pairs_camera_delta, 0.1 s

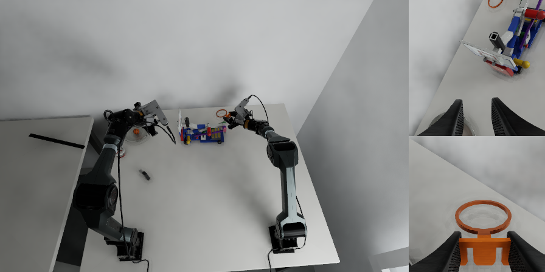R 131 -104 1257, -65 -25 72, 66 -65 38, 43. L -205 -72 966, 32 -10 94, 51 85 -9, 29. Camera 1029, -1 -57 -82

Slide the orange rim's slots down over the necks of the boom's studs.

R: position x=+44 y=-10 z=-25 rotation rx=+6.9 ry=+8.7 rz=-8.0 grip=-43 | L: position x=+59 y=+21 z=+23 rotation rx=-11.3 ry=+9.1 rz=-3.2 grip=-7
